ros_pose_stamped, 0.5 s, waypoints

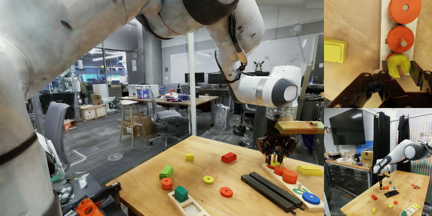R 717 -143 38, 0 0 -100, -74 68 0, 35. Camera 43 -293 366, 64 74 -20, 76 -65 -3
pose: {position: {x: 0.7170, y: -0.1434, z: 0.0380}, orientation: {x: -0.402, y: 0.916, z: 0.000, w: 0.001}}
gripper: {position: 0.0355}

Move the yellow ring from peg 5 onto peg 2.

pose: {position: {x: 0.7042, y: -0.1466, z: 0.0979}, orientation: {x: -0.406, y: 0.914, z: 0.006, w: -0.007}}
gripper: {position: 0.0000}
